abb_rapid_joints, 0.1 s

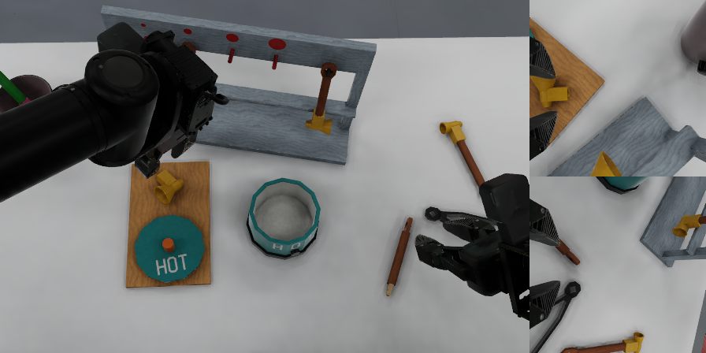R joints -46 -82 78 -119 -82 22 -18, 413 -287 60, 54 25 -80, 40 -92 -2, 43. L joints -78 20 -96 -65 163 -4 81, 529 126 65, -1 19 -98, 70 -70 -14, 39. Camera 147 2 865, 41 -4 -91, -2 -100 3
T_ROB_R: MoveAbsJ [-46.1,-82.1,77.7,-119.2,-81.7,22.3,-18.0], vmax, fine, tool0;
T_ROB_R: g_MoveTo 43.3;
T_ROB_L: MoveAbsJ [-77.9,19.9,-96.3,-65.2,163.0,-3.9,80.6], vmax, fine, tool0;
T_ROB_L: g_MoveTo 39.1;

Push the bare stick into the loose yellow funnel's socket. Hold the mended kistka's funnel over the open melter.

T_ROB_R: MoveAbsJ [-45.6,-80.5,77.5,-121.3,-91.5,21.3,-28.8], vmax, fine, tool0;
T_ROB_R: g_MoveTo 42.0;
T_ROB_L: MoveAbsJ [-77.9,19.8,-96.5,-65.2,163.2,-4.0,80.5], vmax, fine, tool0;
T_ROB_L: g_MoveTo 38.1;
